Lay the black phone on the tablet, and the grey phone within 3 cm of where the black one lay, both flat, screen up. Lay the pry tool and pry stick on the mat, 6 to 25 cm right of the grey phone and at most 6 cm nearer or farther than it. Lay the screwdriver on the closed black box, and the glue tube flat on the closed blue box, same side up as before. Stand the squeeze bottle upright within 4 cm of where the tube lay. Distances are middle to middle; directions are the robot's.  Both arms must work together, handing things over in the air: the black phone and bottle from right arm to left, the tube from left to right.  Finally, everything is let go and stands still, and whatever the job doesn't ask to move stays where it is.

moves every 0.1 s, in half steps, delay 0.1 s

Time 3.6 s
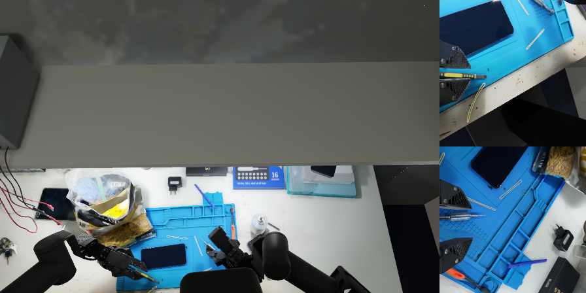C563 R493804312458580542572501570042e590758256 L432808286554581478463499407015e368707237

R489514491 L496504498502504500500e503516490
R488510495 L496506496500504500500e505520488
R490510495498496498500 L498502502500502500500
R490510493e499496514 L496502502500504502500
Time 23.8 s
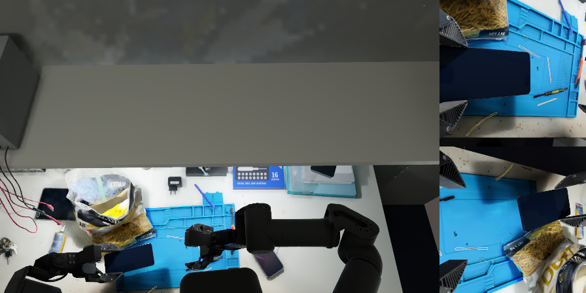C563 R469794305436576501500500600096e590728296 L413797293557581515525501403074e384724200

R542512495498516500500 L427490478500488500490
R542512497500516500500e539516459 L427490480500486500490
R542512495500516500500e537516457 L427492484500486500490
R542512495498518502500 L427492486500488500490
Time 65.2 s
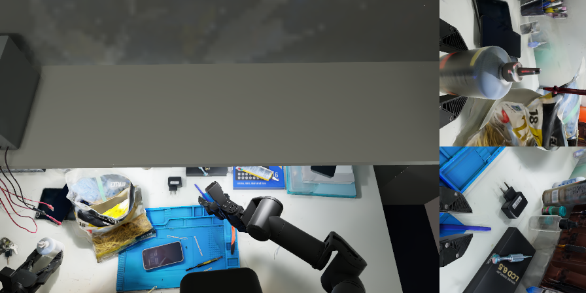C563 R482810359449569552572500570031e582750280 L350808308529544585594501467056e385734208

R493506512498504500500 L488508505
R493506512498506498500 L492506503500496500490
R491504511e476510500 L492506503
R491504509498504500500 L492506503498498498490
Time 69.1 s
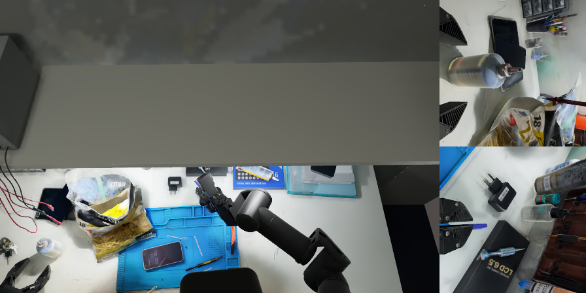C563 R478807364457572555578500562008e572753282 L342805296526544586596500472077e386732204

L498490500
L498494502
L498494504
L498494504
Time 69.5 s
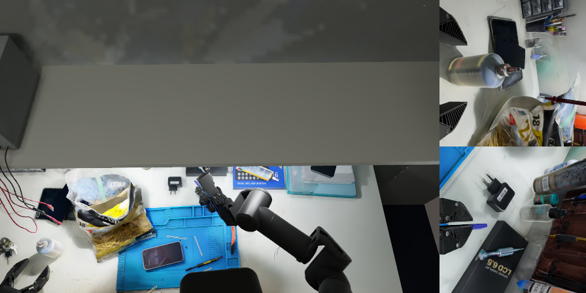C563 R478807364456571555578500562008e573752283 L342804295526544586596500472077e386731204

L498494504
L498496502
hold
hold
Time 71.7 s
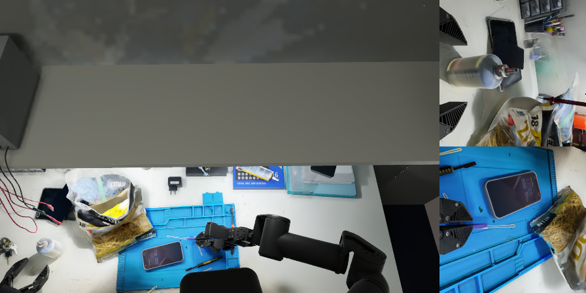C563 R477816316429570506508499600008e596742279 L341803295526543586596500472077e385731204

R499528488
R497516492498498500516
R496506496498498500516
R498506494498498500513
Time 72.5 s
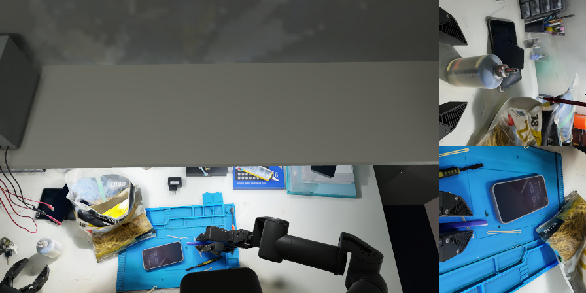C563 R477819315429570505506499600022e596742279 L341803295526543586596500472077e385731204

R513478493
R525452492
R532424502
R534412505
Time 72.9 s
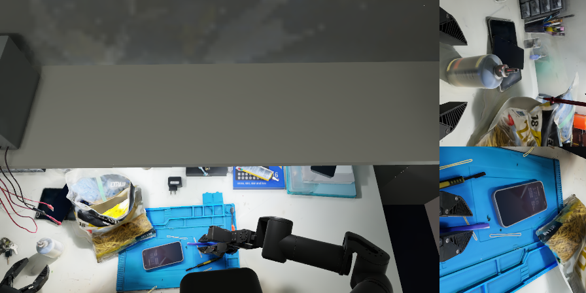C563 R480814313430571503506501600022e599740279 L341803295526543586596500472077e385731204

R520444506
R506478506e509498493
Re501506492
R496498498
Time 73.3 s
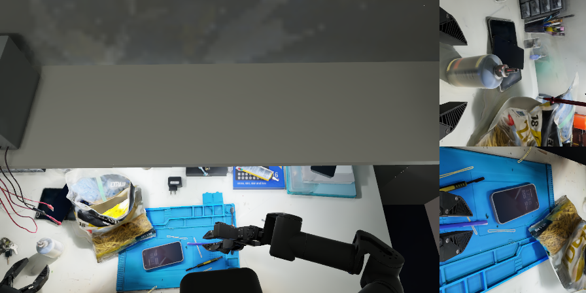C563 R484805314430571504506500600022e604735278 L341803295526543586596500472077e385731204

R496498498
R496496498
R496496500
hold
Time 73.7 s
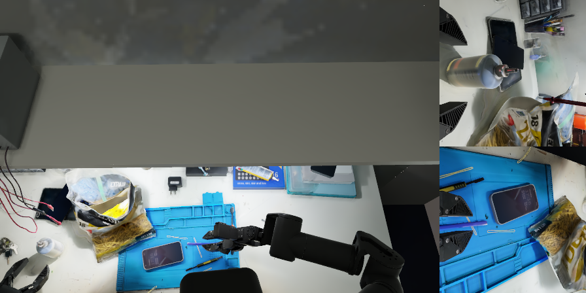C563 R484805313430571504506500600022e604736277 L341803295526543586596500472077e385731204

hold
hold
hold
hold
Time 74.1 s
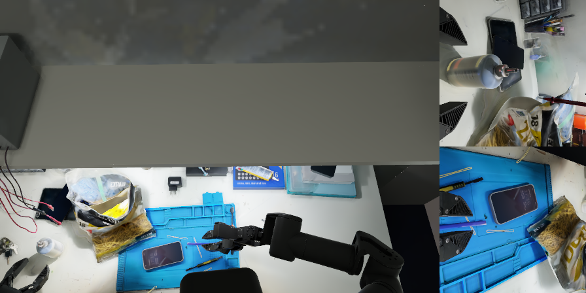C563 R484805313430571504506500600022e603736278 L341803295526543586596500472077e385731204

hold
hold
hold
hold
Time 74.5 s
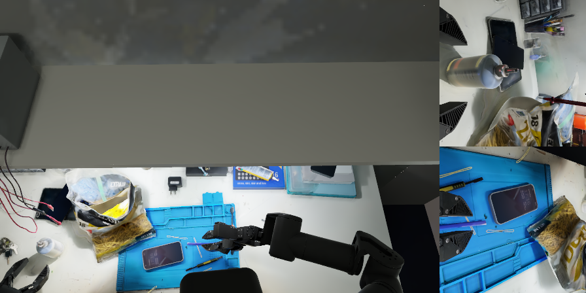C563 R483805313430571504506500600022e603736278 L341803295526543586596500472077e385731204

hold
hold
hold
hold
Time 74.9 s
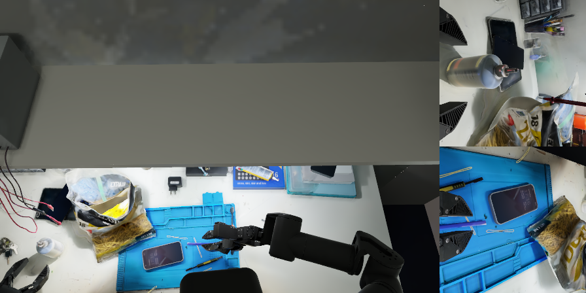C563 R483805313430571504506500600022e603736278 L341803295526543586596500472077e385731204

done
